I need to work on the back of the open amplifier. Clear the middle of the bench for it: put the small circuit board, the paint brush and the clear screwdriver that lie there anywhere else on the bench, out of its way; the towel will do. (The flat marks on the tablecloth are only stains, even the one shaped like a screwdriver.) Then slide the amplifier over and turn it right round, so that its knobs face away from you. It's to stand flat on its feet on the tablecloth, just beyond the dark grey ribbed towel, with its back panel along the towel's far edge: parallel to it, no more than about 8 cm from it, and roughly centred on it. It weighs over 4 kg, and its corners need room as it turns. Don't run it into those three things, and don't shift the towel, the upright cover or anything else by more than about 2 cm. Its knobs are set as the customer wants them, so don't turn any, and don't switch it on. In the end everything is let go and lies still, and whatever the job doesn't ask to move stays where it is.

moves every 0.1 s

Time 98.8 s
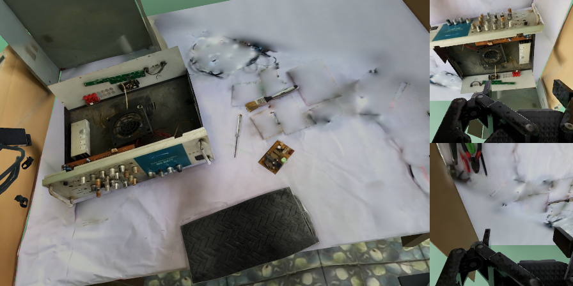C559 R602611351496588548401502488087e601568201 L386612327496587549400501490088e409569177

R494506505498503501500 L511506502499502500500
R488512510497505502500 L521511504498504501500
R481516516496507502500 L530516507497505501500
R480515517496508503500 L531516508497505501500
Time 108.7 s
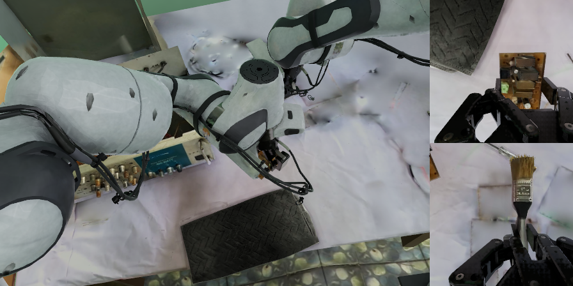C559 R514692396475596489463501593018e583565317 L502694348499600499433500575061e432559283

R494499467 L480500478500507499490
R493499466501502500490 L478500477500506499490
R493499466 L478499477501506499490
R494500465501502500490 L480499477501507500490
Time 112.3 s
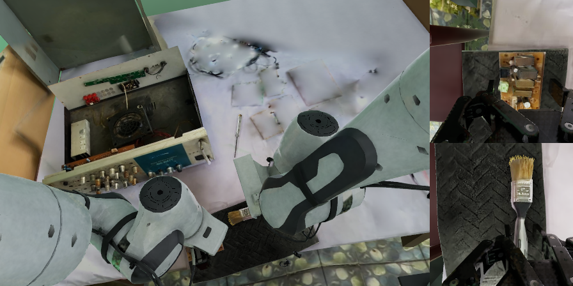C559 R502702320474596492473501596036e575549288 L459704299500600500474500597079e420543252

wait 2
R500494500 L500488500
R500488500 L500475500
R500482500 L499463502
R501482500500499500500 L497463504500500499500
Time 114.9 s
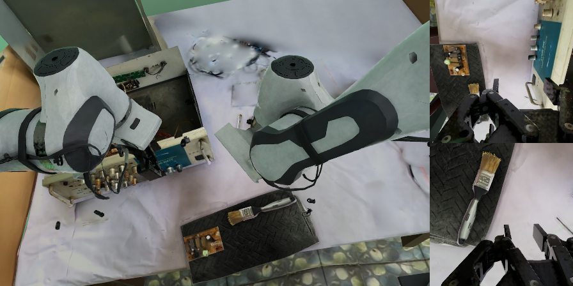C559 R497686340479598494440492580040e579547287 L441659337511599503475500597067e408541232

R496499516502493500500 L486499534501500497500
R498500511501496500500 L493500523
R497500510501496500500 L494498521500501498495
R497499512502494499500 L492497525500501498495
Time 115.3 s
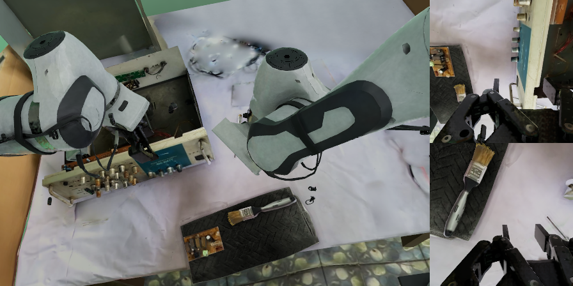C559 R495686345479598495434490575043e578549290 L436658348514599504475499597064e408541240

R496500516502493499500 L487499534500500497500
R498500511501495499500 L494500523
R498500510501495500500 L495498521
R497499512502494500500 L492496525500501498500
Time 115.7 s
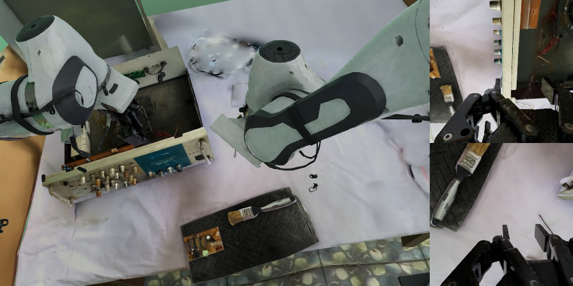C559 R494686351480598496428489569043e577550293 L431658359516599505475499597062e408542249

R496500517502493500500 L487498534500501497500
R497501511501495499500 L493500523
R497500510501495499500 L495498520500500498495
R497499512502494499500 L493496525500500498495
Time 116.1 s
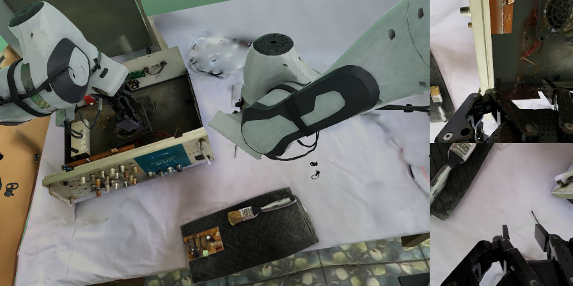C559 R493686356482598497422488562043e576552296 L426658369518598505475499597059e408543258

R496499516502493500500 L487498534500500497500
R498501511501496500500 L493500523
R497500510501496500500 L495498521500501498500
R497499512501494499500 L493496525500501497500
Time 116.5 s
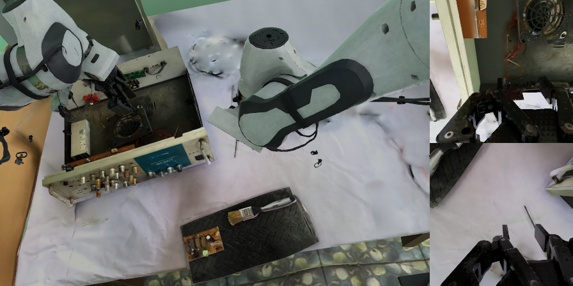C559 R491686361482598497418486555043e576554299 L421658380520598506475499597057e408546267

R496499517501493499500 L488498535500501497500
R497500512501495500500 L493500524
R497500510502495500505 L497497521500500498495
R497499511502494500505 L494495525500500497495
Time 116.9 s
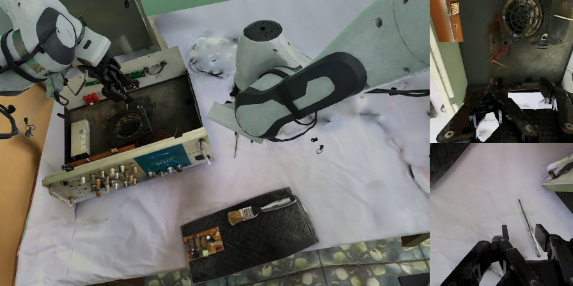C559 R490686366483599498413486548046e575556302 L416658391523597506475499597054e407549276

R495500516502493500500 L487498534500501497500
R497501511501495499500 L493500524
R497500511501496499500 L496497522500500498500
R497498512502494499500 L494495526500500497500
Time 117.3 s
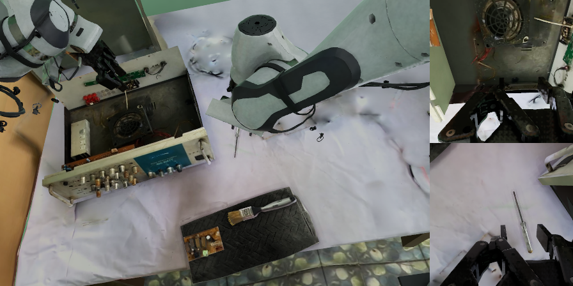C559 R489686371484599499410486540048e574558305 L411657402525597507475499597052e406555284

R496499516502493500500 L488497534500500497500
R497501511501495500500 L493500524
R497500510501495500500 L497497522500501498495
R497499513502494499500 L495495526500501497495
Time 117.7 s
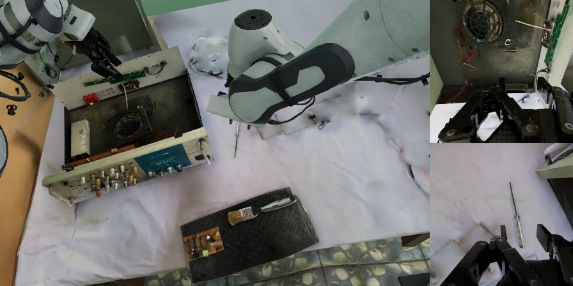C559 R488686376484599500407485532048e573561308 L406657412527596507475500597049e404561293

R496499516502493500500 L488498535500501496500
R497500511501495500500 L493500524
R497499508501496500500 L497500522
R498498508501496499500 L497500522500500498500
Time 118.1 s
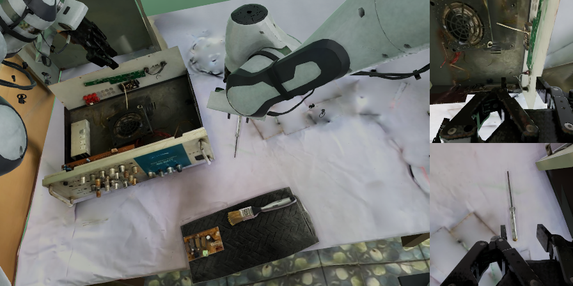C559 R486686381485599502404485525048e572563310 L401658423530595507476500597047e400570301

R497499509501496500500 L493504525
R497501508500497500500 L494505520500501498500
R498500505500498500500 L500499514
R498499504501498500500 L501500509500500498500
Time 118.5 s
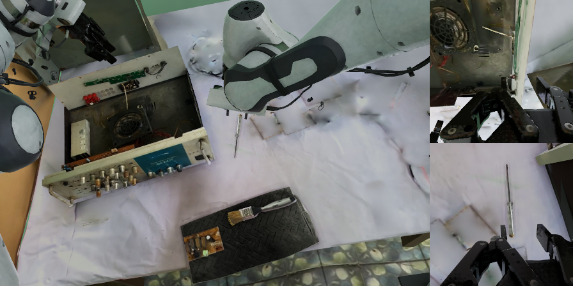C559 R486686384485599502403485521048e572564312 L397661430531595507476500597047e398579308

R498498503 L500504507
R498499503500498500500 L501505507
R499500503 L503503506
R499500503 L503501505
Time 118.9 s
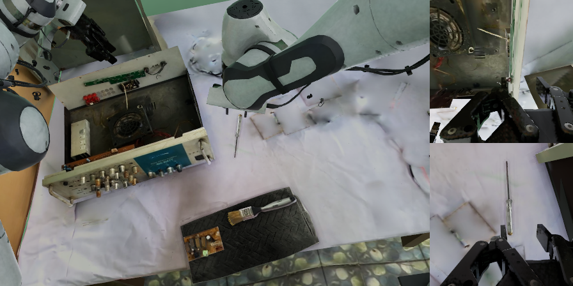C559 R485686385485599502403485519048e572565313 L396663432532595508476500597047e397584310

R499499503501499500500 L501502505500501498500
R498499503 L501503506
R498499502501499500500 L502501504
L504499502
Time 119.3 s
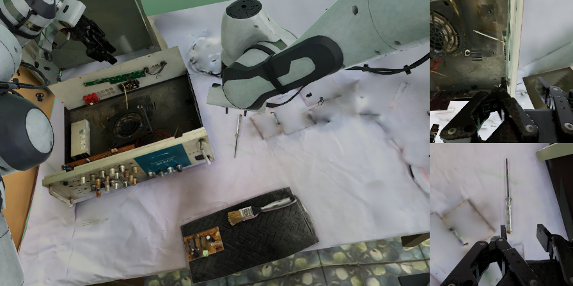C559 R485686386486599502403486518048e571565313 L395665434533594507476501597047e396587312

L504496500
L503497500
L503497500
L504497500
L504497500
L504498500
L503498500
L503498500
L503498500
